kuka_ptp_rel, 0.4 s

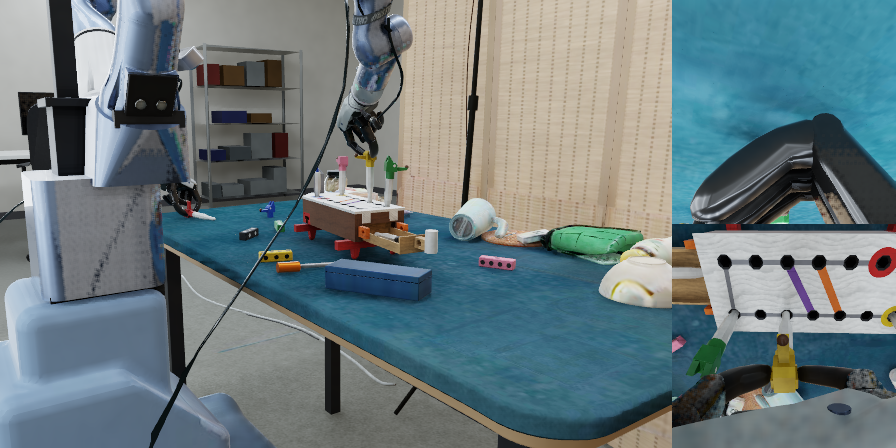R joints 93 -70 -19 -79 -90 48 -8, 466 -19 190, 25 -6 -97, 11 99 -3, 19, tips -5 98 112, -22 112 142, -25 79 89, -39 79 74, -58 82 68. L joints -13 -82 17 -48 67 61 -40, 282 558 7, 24 -52 -82, 90 43 0, 19, tips 2 98 118, 24 114 143, 24 77 86, 39 75 74, 56 75 66. Camera -234 -966 266, 54 82 -18, 84 -55 0

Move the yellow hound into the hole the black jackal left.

R: PTP_REL {A1 -0.82, A2 -1.58, A3 0.17, A4 1.20, A5 0.34, A6 0.17, A7 -0.77}
R: GRIP(0.0)
L: GRIP(0.0)
